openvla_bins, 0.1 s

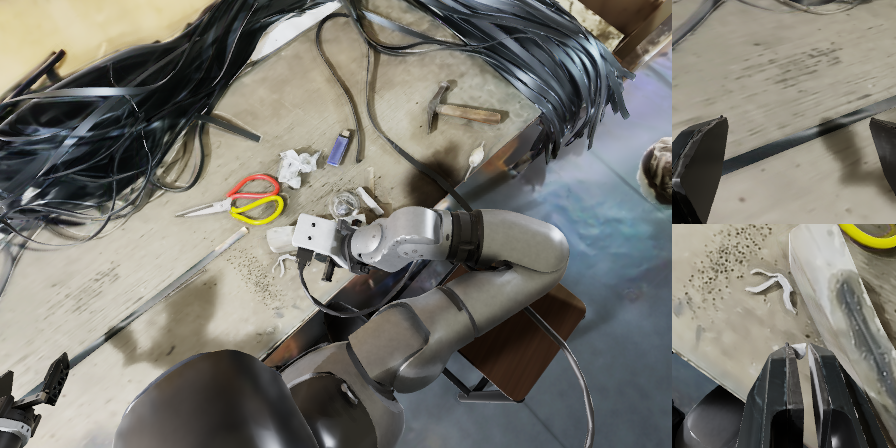R -29 48 645, -54 12 83, 24 -92 30, 7. L -438 211 559, -19 -56 81, 95 -32 0, 80. Camera 711, 0 -28 -96

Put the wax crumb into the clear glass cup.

133 118 131 124 125 116 0 128 128 128 128 128 128 255
